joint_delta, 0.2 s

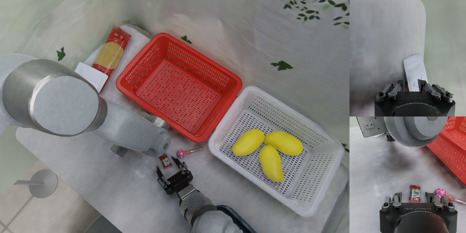R joints -64 81 2 98 -24 -35 -53, 405 91 9, 27 69 -67, 93 -38 -1, 54. L joints -17 -83 132 -74 3 -11 81, 412 415 25, -6 89 -45, -4 44 89, 31. Camera 352 22 764, 26 17 -95, 57 -82 1

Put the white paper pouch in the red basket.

R509488486500519494516501 L498511508495510498490499
